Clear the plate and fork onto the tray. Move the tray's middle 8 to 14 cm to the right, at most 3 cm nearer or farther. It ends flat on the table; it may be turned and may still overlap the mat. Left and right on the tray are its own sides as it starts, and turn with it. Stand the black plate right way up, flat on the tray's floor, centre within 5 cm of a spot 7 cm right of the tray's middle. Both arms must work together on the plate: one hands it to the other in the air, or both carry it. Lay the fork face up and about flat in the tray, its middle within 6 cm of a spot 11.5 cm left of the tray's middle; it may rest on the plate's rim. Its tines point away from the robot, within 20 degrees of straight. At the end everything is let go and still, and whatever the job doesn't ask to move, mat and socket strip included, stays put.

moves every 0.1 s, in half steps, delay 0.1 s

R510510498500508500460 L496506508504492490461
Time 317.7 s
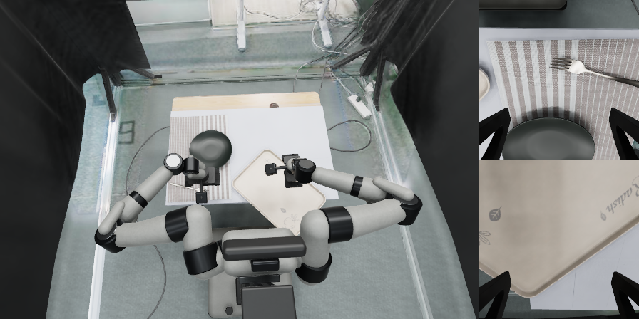C568 R550773340499600501494499600089e610688290 L461777335497600499400497495089e405709274

R524520495498516500460 L487512515509484482461
R538534492498526500460 L471522525515472473475
R553548487496534498481 L471530525518466463495
R567560485494542498500e506510490 L461534526518462463500
R575568484494548498500e506510490 L461536526518462461500
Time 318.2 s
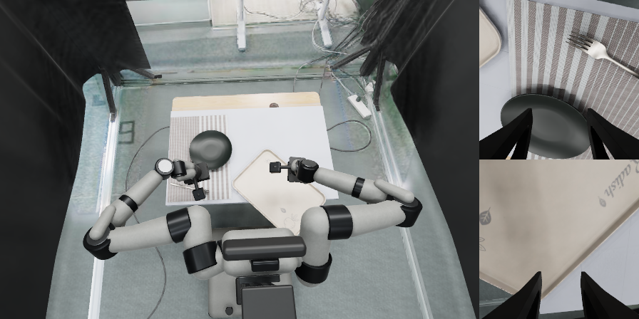C568 R557780341497600502516498599035e612691288 L458780343526595518408530473048e403699269

R583566486496552498500 L459534530520460459500
R581568486498552498500 L455538530520458459500
R579570480494550498500 L463536530520460459500
R571568473492546498500 L462534532520460459500
R559554481496536498500 L469532531520462459500
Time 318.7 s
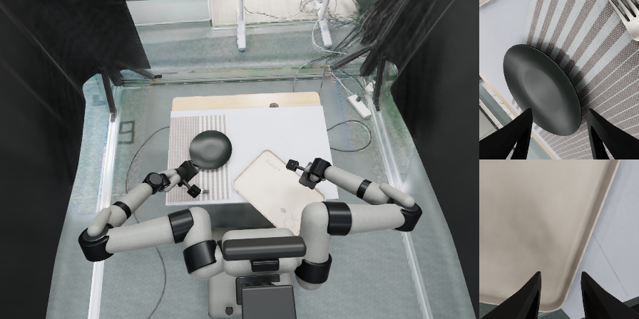C568 R575795339499600502556498583035e614696286 L449786354546574549439567457048e403696268

R549546484498530500500 L475532527518464461500
R535532488496522500500 L483524517511474471500
R529522489496516498500 L488518509505482480500
R514512491498508500500 L494510504502492490500
R508510492 L496508500
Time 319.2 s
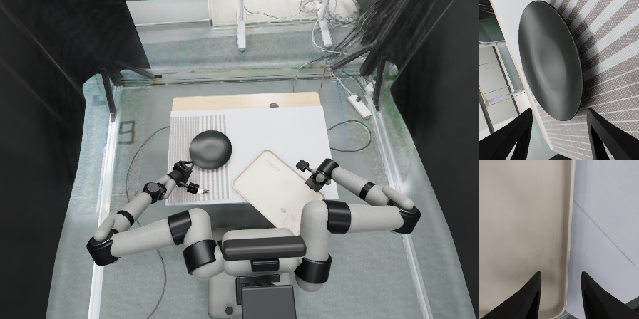C568 R582801338500600502568499573035e614699285 L445790359550557565464582456048e403706266

R506506492 L498506498
R506506492 L496504498
R506506492 L496504498
R506506492 L496504498
R506504494
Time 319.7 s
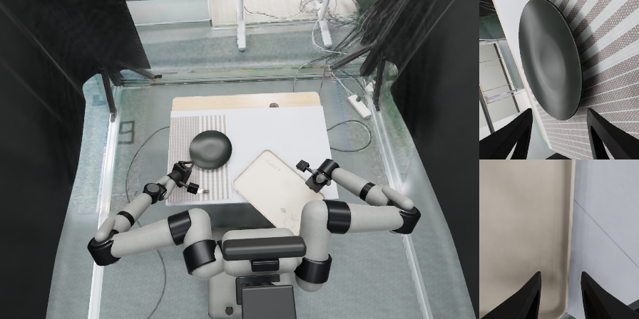C568 R582801338499600502569499573035e614699285 L445790359550557566464582456048e403707266

R504502496
hold
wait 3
R500506500 L506516510
R500514500 L511530521
R498518500 L521542527
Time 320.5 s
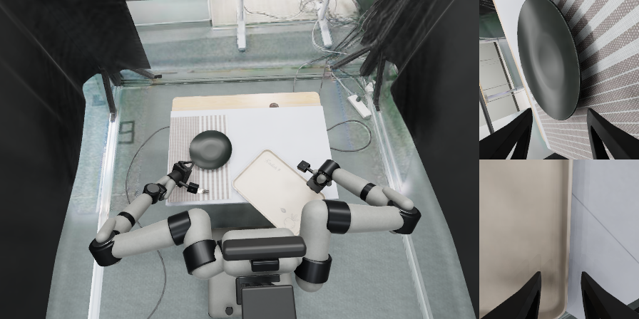C568 R584803337500600501570499572035e614700285 L445793360550556566465583456048e404713265

R494518500 L526542533
R494518502 L528532533
R498518502 L526520533
R498514504 L522506533
R496512504 L519500531
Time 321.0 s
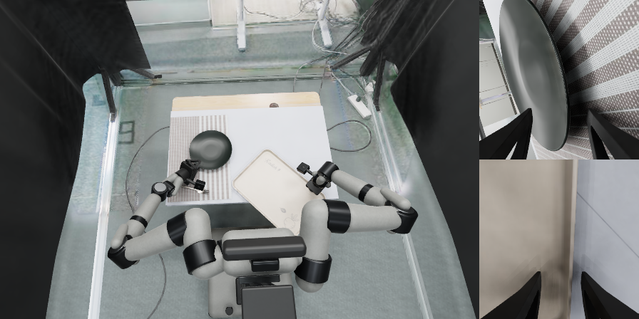C568 R584807337500600500570500572035e614702286 L451802367550556566466583455048e408729264

R496506504502500500465 L513496519500500500460
R498502504502500500465 L506498506498500500460
R500502502500498498478 L502500500498502502465
R498502500500498500490 L502498502500502502486
R498502502500498500490 L502500502500500502493
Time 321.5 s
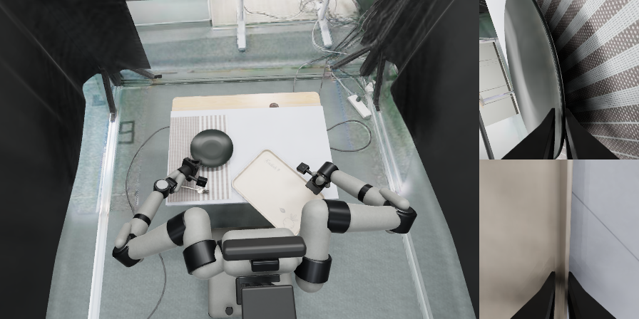C568 R583807337499600501570500572010e614703286 L452801369550556566466583455008e410732265

R500502502500500500490 L500502500498500502493
L502500498498502500493
R514496507500498498490
R527492511
R553492521502494498490 L500504498
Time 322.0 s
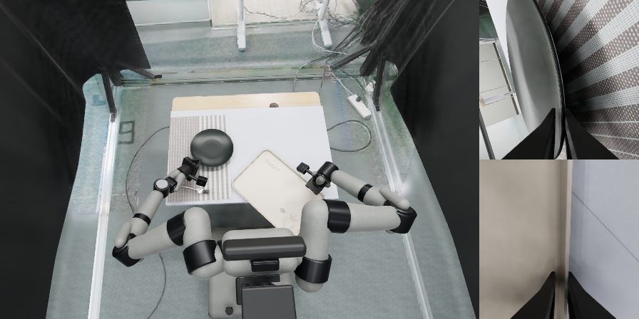C568 R584807337499600500569501572010e614702286 L452801370550556566466583456008e410732265

R575494526502492496490 L500504498
R589496528502492494491 L500504498
R585496528502494494491
R579496528502492496491
R577498528500492496491
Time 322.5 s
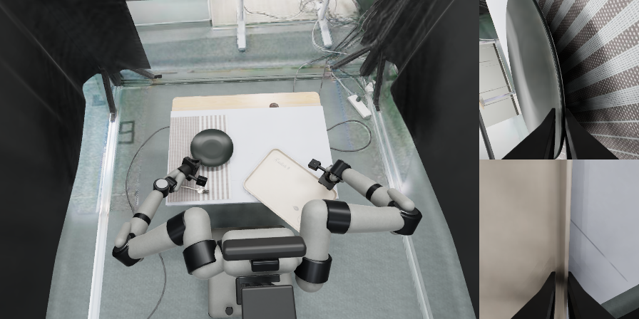C568 R600807343498600500563501577010e615699284 L452801370550556566466583455007e410732266

R563502521500494496491
R547506516
R520504509
R510504504
hold
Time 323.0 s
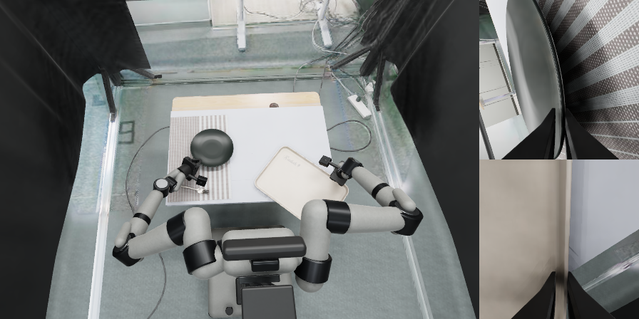C568 R610807347499600501562500579010e615698284 L452801370550556566466583455007e410732265

hold
R502502500500498498527 L500484500508498496493
R502502500500498498527 L500470500514500491493
R500502500500500500522 L510456500521500485494
L518450503523500483494
R496478502 L548456506519502487495
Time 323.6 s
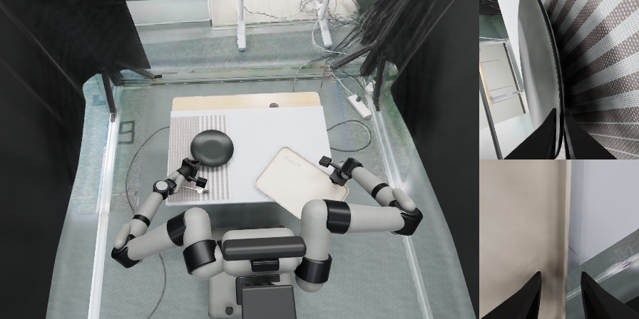C568 R611808347500600500561500579035e615698284 L454799368553549569470587461006e410732264

R496456502 L566460511514504493495
R473448515497514516519 L582468512512506495495
R457452526493528530519 L592472508510506492495e524544493
R440466533488538541511 L594474508510506492495
R428476539486540545500 L592468510512504493495
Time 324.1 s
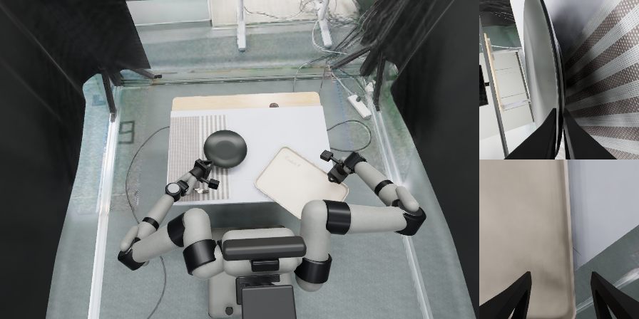C568 R605800349486599497570512570053e615696285 L471796367558544568473590466006e413738263

R422482538486542547500 L590472510510504494495
R418482538486542549500 L592468510510506492495
R420480538486542549500 L589466514512506493495
R422484534484542549500 L587462516514504493495
R420486532484540549500 L585462516512504493495
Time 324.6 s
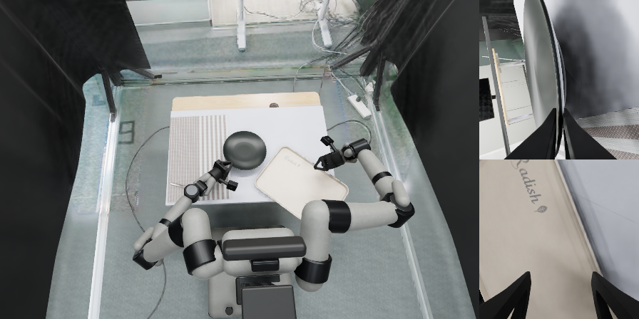C568 R587794360445584500578551537053e613703291 L492797366563541566473591469006e421748263

R422486532484540549500 L581464514510504492495
R422486532484542547500 L565466517512502495495
R426486535484542547500 L549470518510500494495
R432486531486538543500 L531474518508498496495
R441488527488534539500 L521474515508498496495
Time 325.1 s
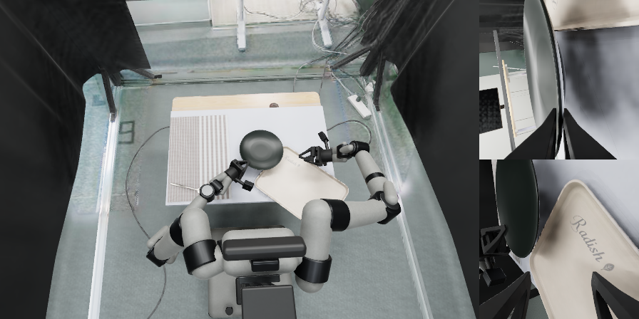C568 R566789369416551518552585498053e610714294 L511795366567538564474593473006e429755265

R459492520493524528500 L509476516508498496495
R475496513495516518500 L501476514508498496495
R490498508498508508500 L497476514508498496495
R496500502 L497476514508498496495
L497476514508498496495
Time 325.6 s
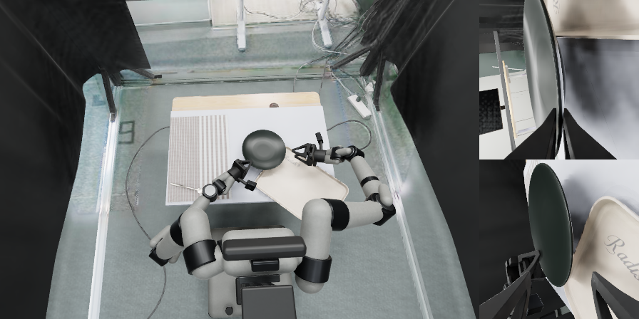C568 R560788373412539528538592489053e609718294 L512795366567537565474593473006e431756266

L497476514508498496495
L497480512506498498495
L500484508
L500488504
L500494504
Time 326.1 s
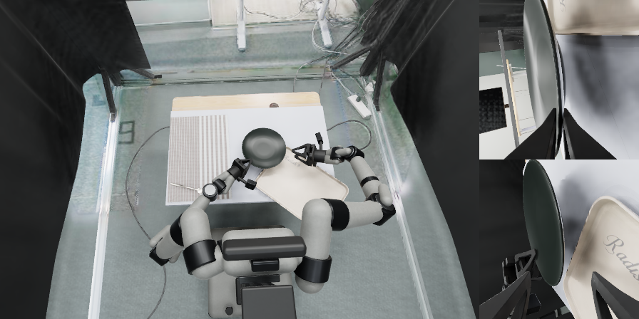C568 R560788373412539528538592489053e608718294 L512793367567535566475594475006e431756266

L498496502
hold
hold
hold
hold
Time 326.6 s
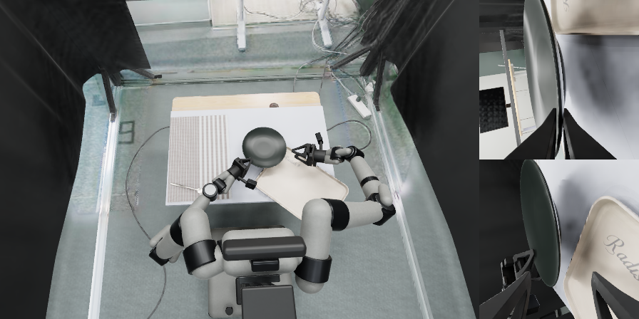C568 R560788373412539528538592489053e608718294 L512792367567534566476594476006e431756266

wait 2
R486506503
R472512507
R455518510
R449518512
R449512514
R455510514
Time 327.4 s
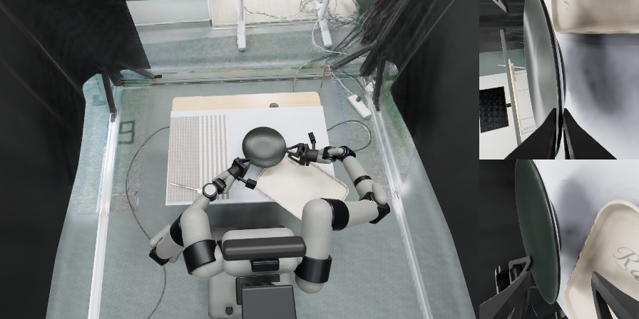C568 R551791375412540528538592490053e606721296 L512792367567534566476594476006e431756266

R463506512
R469504511
R484500507500500500460
R496498506500500500460
R504498504500500498460
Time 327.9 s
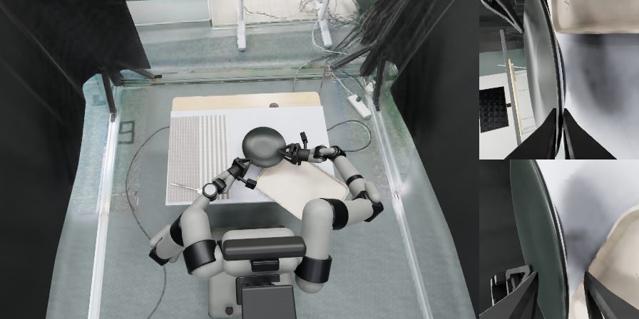C568 R544793376412539528538592489019e603725298 L512792367567534566476594476006e431756266

R502496504500500498480
R502496504502500500492
R502498502502498500492
R500498502500498500492
hold
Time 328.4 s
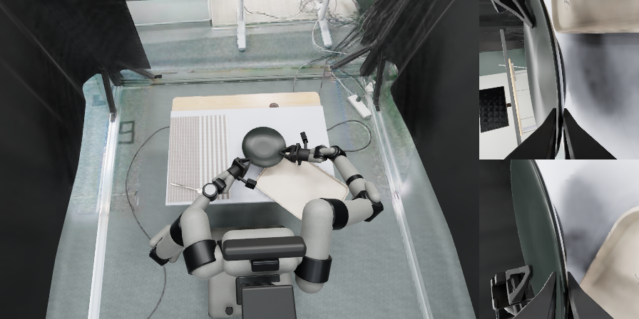C568 R544793376412539528537592489008e603725298 L512792368567534566476594476006e431756266

hold
hold
hold
L502502500500502500529
L500502500500500500529
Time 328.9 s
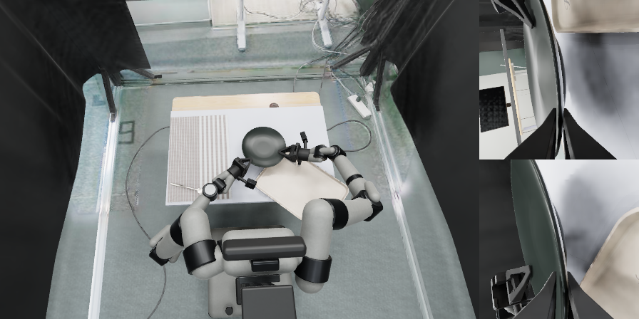C568 R544793376412539527538592489008e603725299 L512792368567534566476594476011e431756266

L500502500500500500523
L498504500498500500505
hold
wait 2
L485492485
L469482471
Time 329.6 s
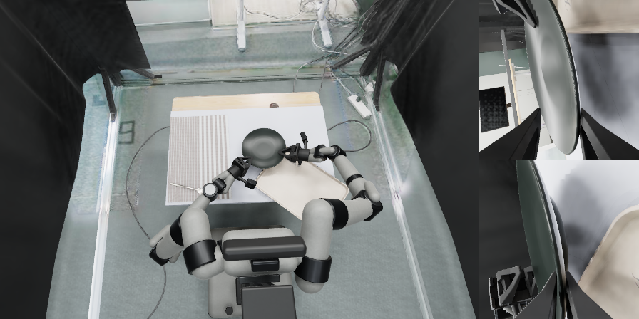C568 R544794376412540527539592488007e603724298 L512791367567534566476594476033e429755266

R517500487500502498493 L454476460496508510500
R533500474 L448482455491514518500
R562500453500502498493 L452496462482528535500
R577500438500504498493 L461506470476538549500
R590502424498504496493 L463496484475542553500
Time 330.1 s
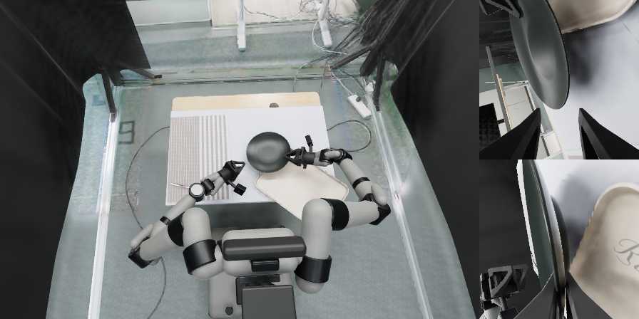C568 R554793369413542528540591489007e608719293 L500788358568555549452583472034e417741267

R594502422498504494493 L463492484475542553500
R594502422498504494493 L461502482473540553500
R592502420 L461504482474540551500
R592500420498502496493 L465498486476540549500
R592502420496502496493 L469494486478542549500
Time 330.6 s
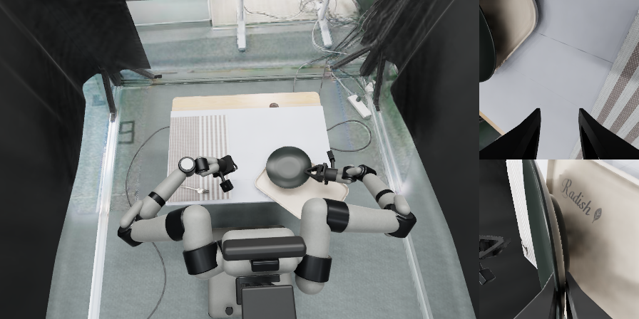C568 R577794349416546529544589486007e616705282 L490788353544589511413546483034e415726284

R590500422498504496493 L469494484476542551500
R590500422498504494494 L471492487476542549500
R585502430498502494493 L473492489476542549500
R575504438498502496493 L471494489478542549500
R552514456 L471494489478542549500
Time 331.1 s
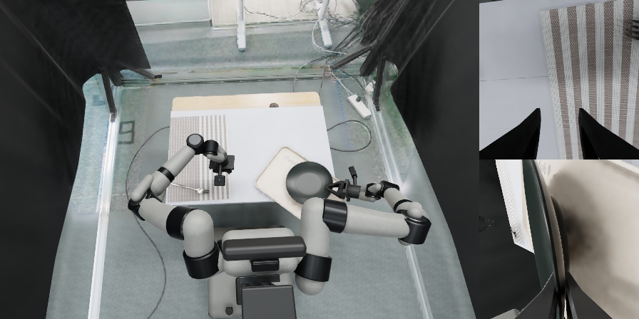C568 R596795333418549529547587484007e618696277 L482788349504598482401505509034e425716301

R531522473 L469492488476542551500e590422578
R513530487 L470494491476542551500e618402578
R500536496 L470486501480544549500
R498528496 L470484503493554528500
R498516492 L460494490500568510500e510480500
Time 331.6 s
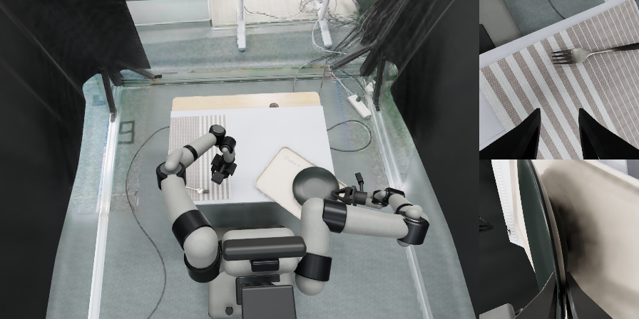C568 R601800329418548531546587484007e618698277 L472787345452583473419470551034e445700317

R504508492 L441506479500572504500e465494484
R504508494 L429510473498568504500
R504508494 L435512473498566502500
R504508492 L437518471498566502500
R504508492 L435514469496574502500
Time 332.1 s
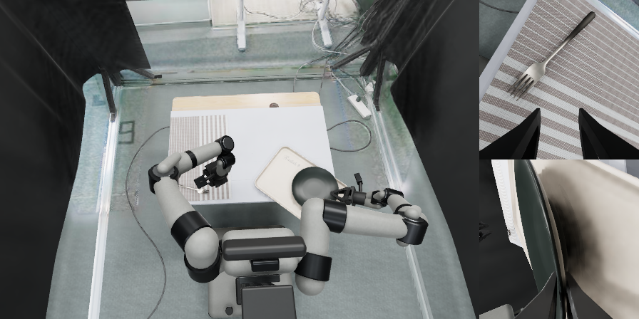C568 R601800329418548530546587484007e618699277 L459790341444583505462469587034e440696313

R504506496 L433506475500582500500e443438443
R504504496 L431506471498586500500e472396449
R504502498 L438506465496592498500e518358459
L453496472494578498500e537372474
L463486484494554502500e545406486
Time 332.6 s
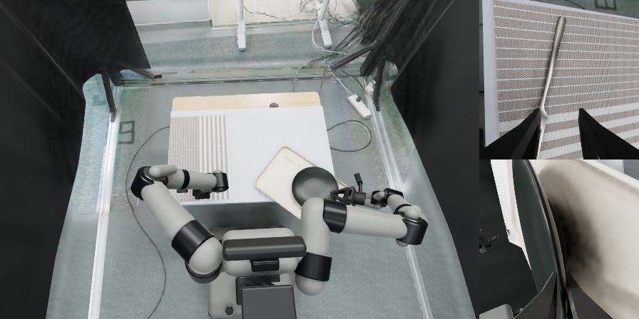C568 R601800328418549530546587484007e618699277 L447793335453583531507468595034e436684307

L492484510502522502500
L513494515504508500500
L506502500
L502504496
L500504496
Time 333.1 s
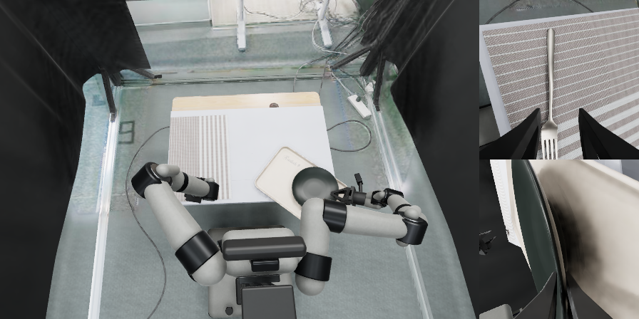C568 R601800328418549530546587484007e618699277 L444791335458582538522469593034e441673305

L500504496
L500504494
L500502496
hold
hold
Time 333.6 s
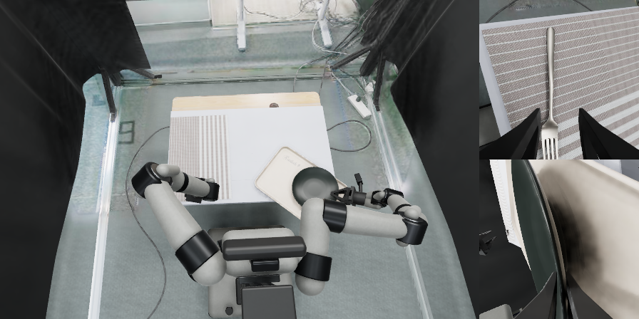C568 R601800328418549530546587484007e618700277 L444791335458582538523469592034e441674305

hold
R500500500500500500540 L496516504500500500494
R500500500500500500540 L492532510500502500494
R494494504502500502535 L485546515
R492492506502500504514 L485550517500504498500e529526527
R492494504 L488550509498502500494e533526526
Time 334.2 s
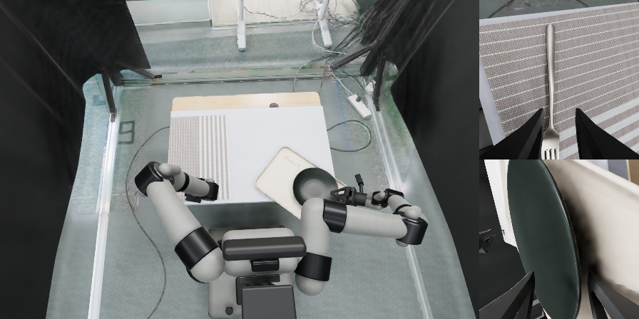C568 R602802328419551530548586483049e618700277 L442799337459583539524469592028e442679308

R494496504 L492540510500500500494
R514492497 L499534514
R531486489 L498532508
R553474481 L502518508502500500478
R563460477 L504506508502502498478
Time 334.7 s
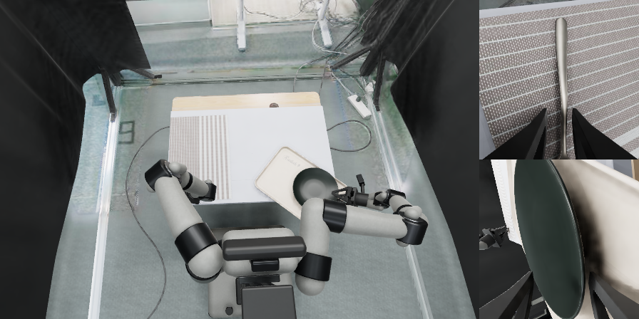C568 R604799326418548530546588484049e618699277 L440807337458583537524470592015e445685311

R563446479 L504502506500500498492
R557440483 L502500506500500500495
R543452486 L502500508502500500495
R532462492 L500500506502500498495
R516482495
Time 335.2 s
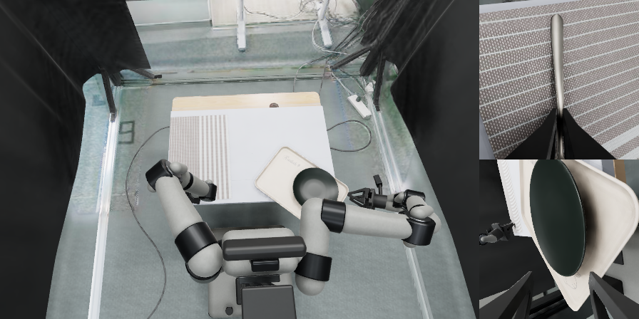C568 R617787322418549530547587484049e618691276 L440807338458582538525470592005e445685312

R508494496
R504500498
R504500498
R504500498
hold
hold
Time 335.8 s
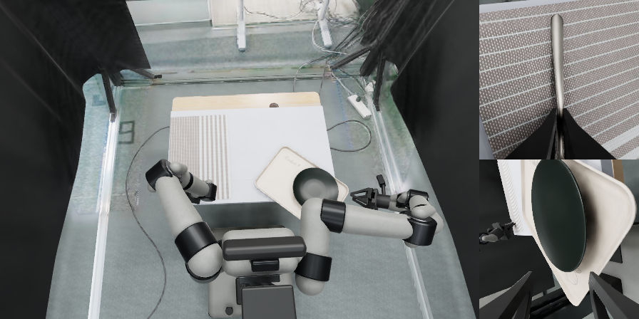C568 R618786322419550530547587484049e618690276 L440807338458583538525470592005e445685312

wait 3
L502478502500494500495
L502456502500488500495
L528442503500470498495
L550440506500456498495
L592464504496446496495
L610488501492442496495
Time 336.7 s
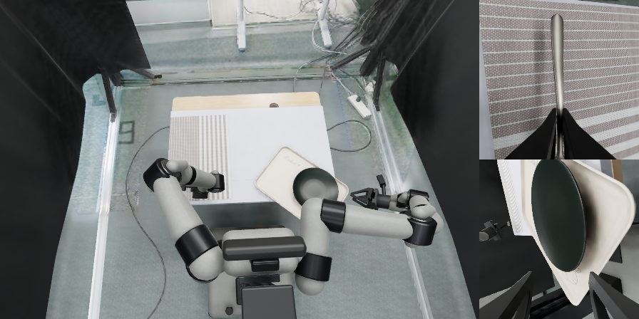C568 R618786322419550530547587484049e618690276 L451796339451584524495470595005e448683313

L626506502492442494495
L622508494490444496495
L624504498492444496495
L632500502494444496495
L636498507494444496495
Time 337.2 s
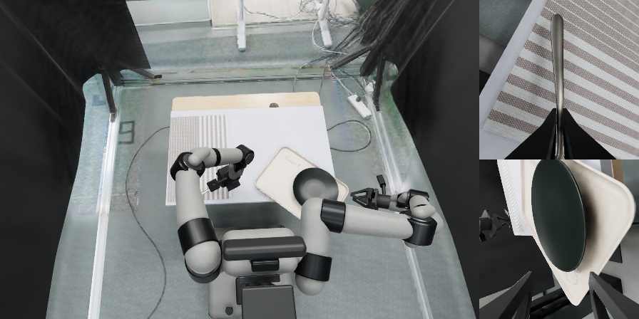C568 R618786322419550530547587484049e618690276 L479797340450587494449477583005e463691320

L636500507494444494495
L628502502494444496495
L628502502494444496495
L632500502494446496495
L632502500494446494495
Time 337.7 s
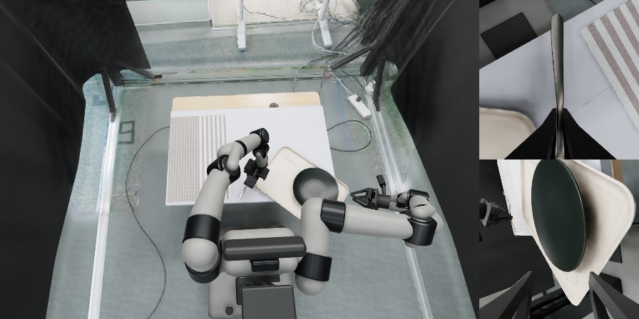C568 R618786322419550530547587484049e618690276 L515796342469588464410484540005e489699320

L628504498492444494495e536544492
L626502498492442494495e534532494
L602508497492450496495
L582514498494458498495
L554528495496476496495e506522508
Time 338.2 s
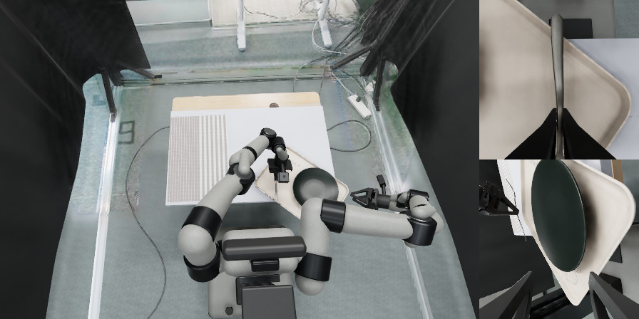C568 R618786322419550530547587484049e618690276 L541797344491587451401489498005e498708318

L530540493e461544526
L506546498
L488552503e457572510
L486536497
L496514494
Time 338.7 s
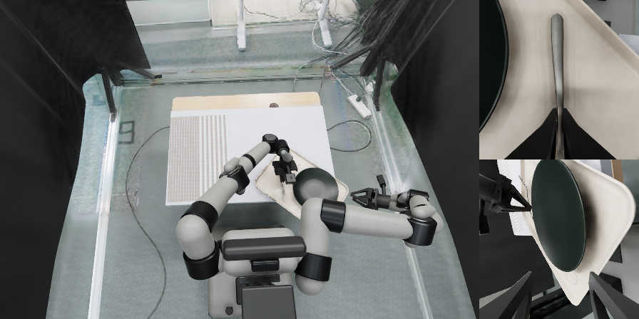C568 R618786322419550530547587484049e618690276 L547806343497586450401491491005e494717320

hold
hold
hold
L498500500500502502519
L498500500500502502519
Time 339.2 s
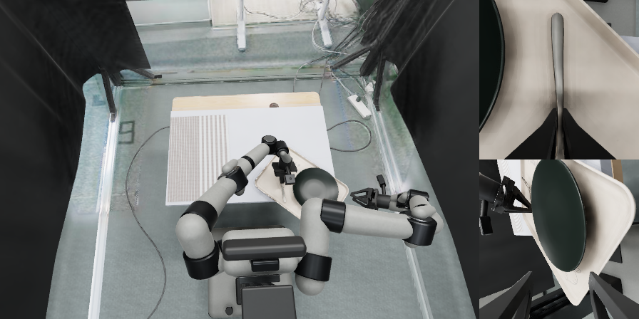C568 R618786322419550530547587484049e618690276 L547806343496587450401491491006e493719320

L500500500500500500515
hold
hold
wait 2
L502480504
L502460508
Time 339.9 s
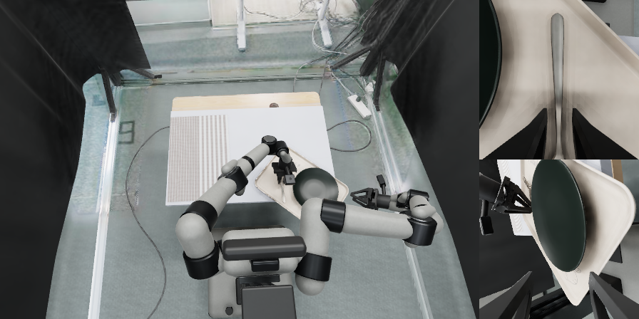C568 R618786322419550530547587484049e618690276 L547806342495586449401490492022e492717320

L489436512
L482420505
L470412501e441416513
L454414500
L452444504
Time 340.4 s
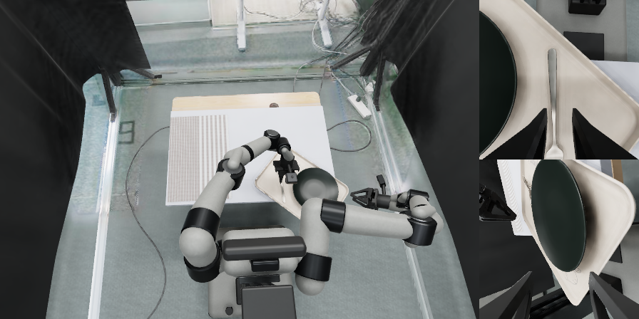C568 R618786322419550530547587484049e618690276 L545790339496585448401491494022e490704320

L466464506
L486482503
L496492504
L498500504
hold
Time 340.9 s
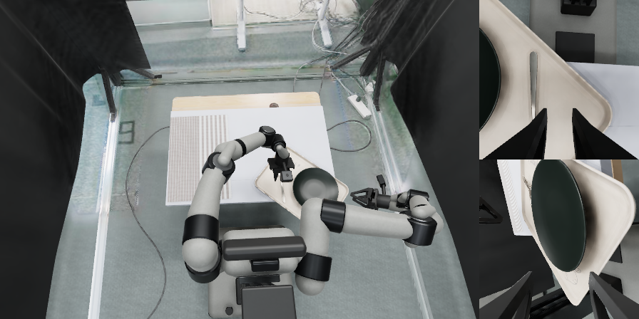C568 R618786322419550530547587484049e618690276 L540784339495586449401490492022e482696322

hold
hold
hold
hold
hold
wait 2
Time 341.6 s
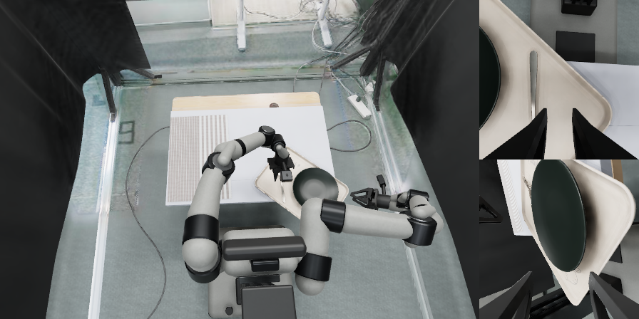C568 R618786322419550530547587484049e618690276 L540784340495586450401490492022e482696322

hold
hold
hold
hold
hold
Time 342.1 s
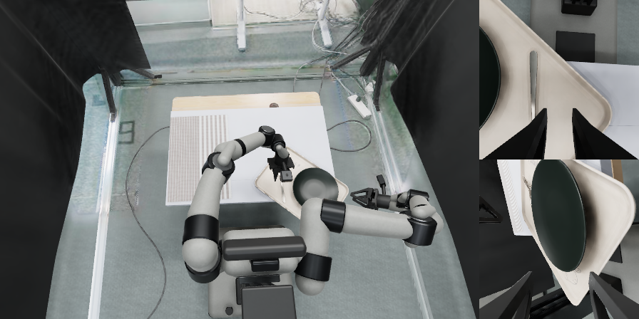C568 R618786322419550530547587484049e618690276 L540784340495586450401490492022e482696322

hold
hold
hold
hold
hold
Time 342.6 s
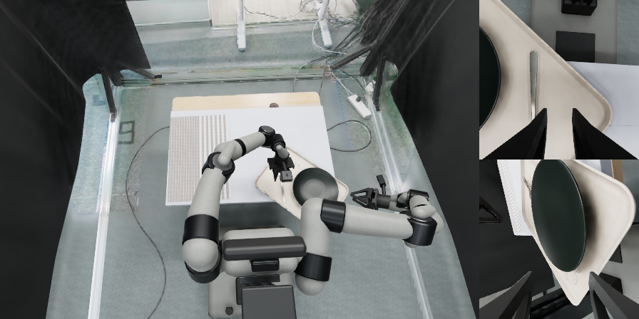C568 R618786322419550530547587484049e618690276 L540784340495586450401490492022e482696322

done
